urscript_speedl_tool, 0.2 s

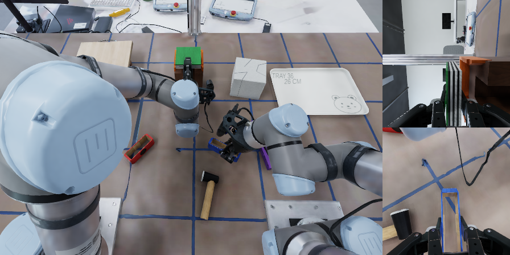R 111 655 283, -32 93 19, 50 0 87, 30. L -18 563 613, 0 0 100, 0 100 0, 21. Camera 725, -1 87 49, 100 1 0

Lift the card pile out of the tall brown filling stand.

speedl(in_tool([0.000, 0.000, 0.000, 0.00, 0.00, 0.00]), a=5) # right
rq_move(255) # right
speedl(in_tool([0.000, -0.001, -0.002, 0.00, 0.00, 0.00]), a=5) # left
rq_move(255) # left
